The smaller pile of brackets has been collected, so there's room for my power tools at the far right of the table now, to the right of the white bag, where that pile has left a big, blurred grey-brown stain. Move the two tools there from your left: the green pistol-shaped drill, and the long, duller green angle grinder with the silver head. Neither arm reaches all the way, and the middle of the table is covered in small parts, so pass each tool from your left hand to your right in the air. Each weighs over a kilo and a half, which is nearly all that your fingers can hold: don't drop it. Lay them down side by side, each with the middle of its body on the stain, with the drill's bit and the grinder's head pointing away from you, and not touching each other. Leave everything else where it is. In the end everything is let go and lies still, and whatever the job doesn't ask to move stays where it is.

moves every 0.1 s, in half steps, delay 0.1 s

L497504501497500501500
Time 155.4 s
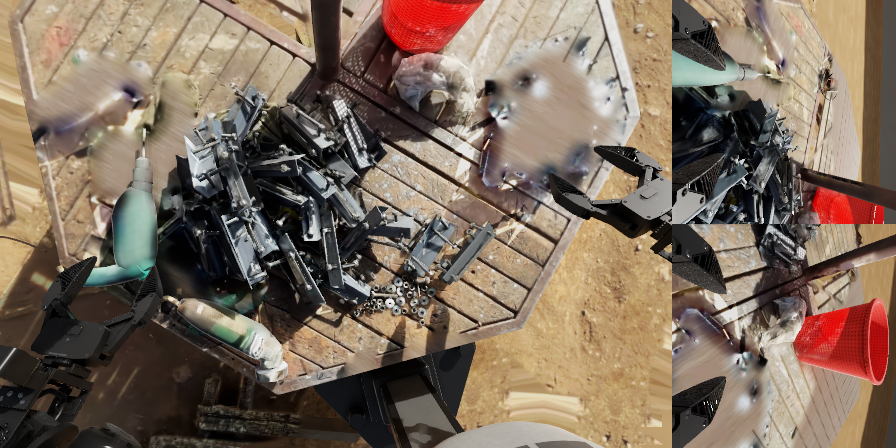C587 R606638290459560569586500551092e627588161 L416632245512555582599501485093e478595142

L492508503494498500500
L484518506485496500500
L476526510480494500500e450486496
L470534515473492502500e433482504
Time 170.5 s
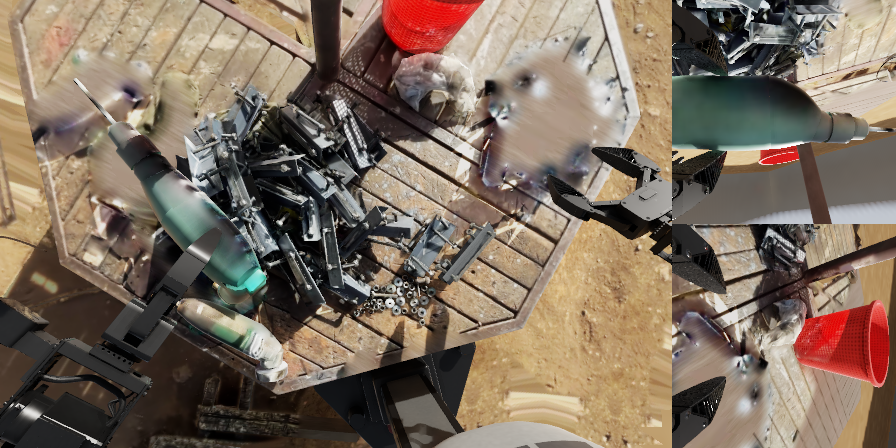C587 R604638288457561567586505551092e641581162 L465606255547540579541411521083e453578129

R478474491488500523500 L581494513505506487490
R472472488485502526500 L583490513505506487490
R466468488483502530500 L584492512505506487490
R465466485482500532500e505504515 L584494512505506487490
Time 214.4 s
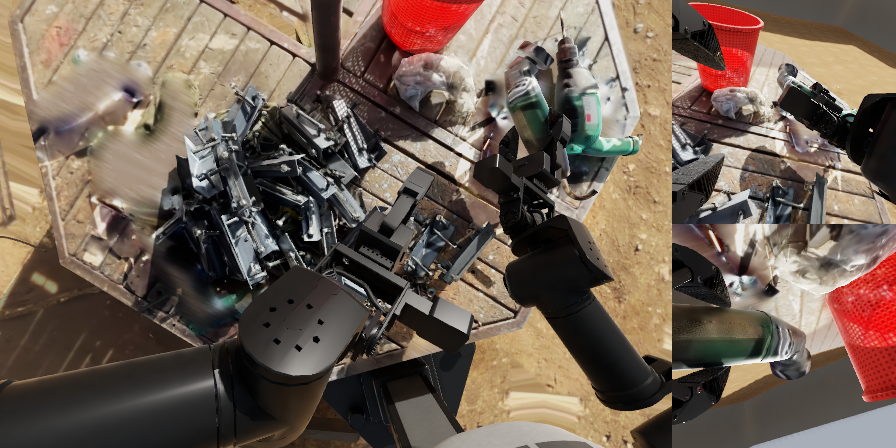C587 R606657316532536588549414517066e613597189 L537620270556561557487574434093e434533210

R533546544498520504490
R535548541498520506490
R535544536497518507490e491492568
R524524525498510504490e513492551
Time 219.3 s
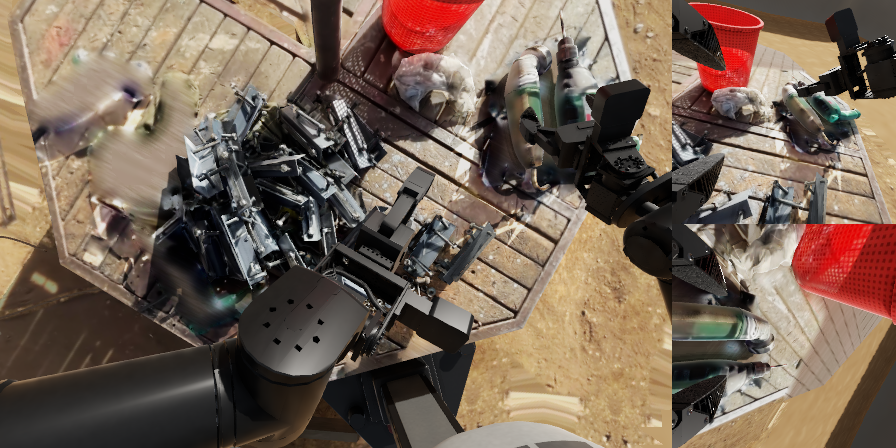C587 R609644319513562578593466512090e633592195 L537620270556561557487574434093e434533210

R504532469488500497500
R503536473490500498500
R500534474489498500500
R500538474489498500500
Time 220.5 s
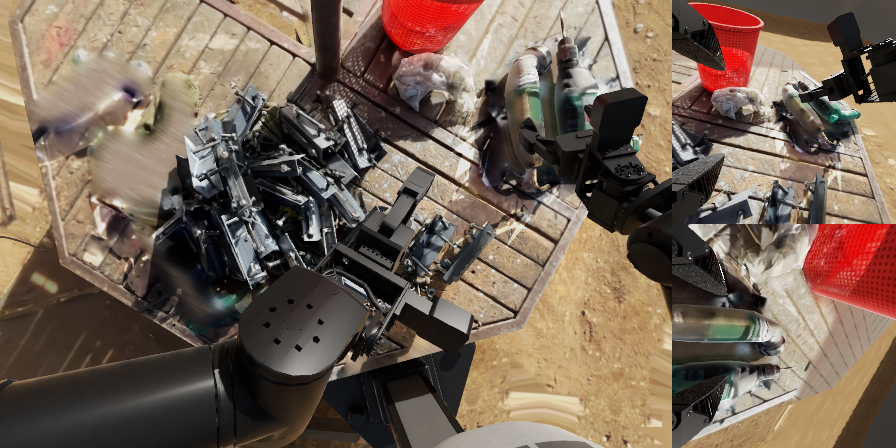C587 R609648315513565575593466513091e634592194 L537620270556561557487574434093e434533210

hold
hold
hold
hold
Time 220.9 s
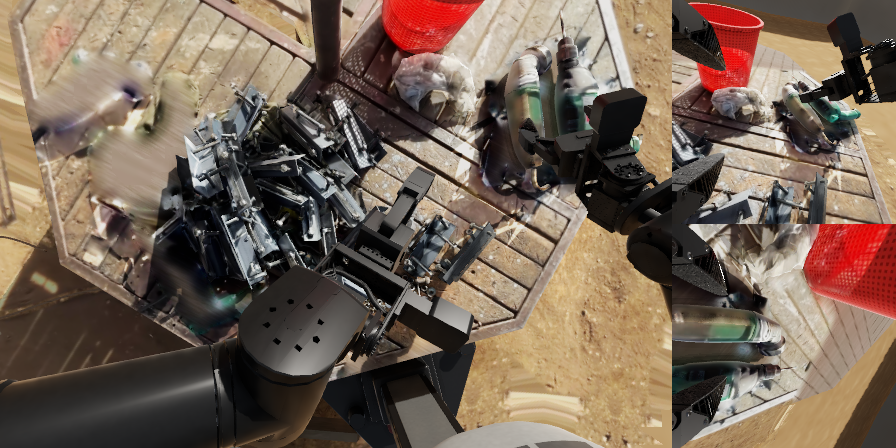C587 R609648315513565575593466513091e634592194 L537620270556561557487574434093e434533210

hold
hold
hold
hold
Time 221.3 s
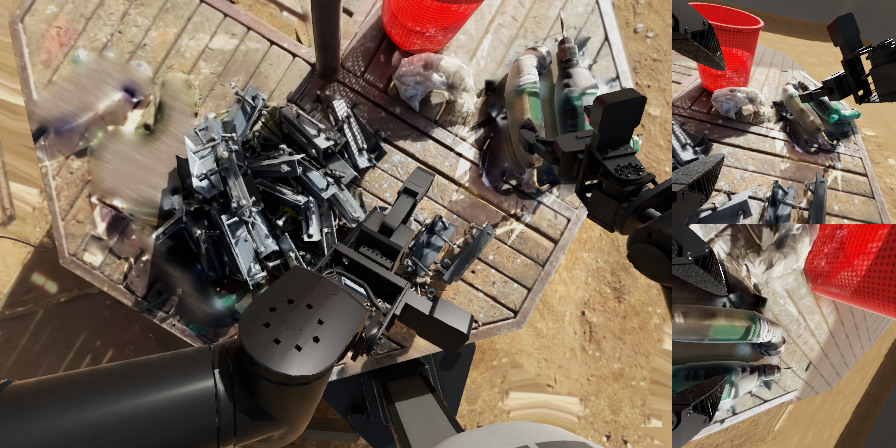C587 R609649315513565575593466514091e634592194 L537620270556561557487574434093e434533210

done
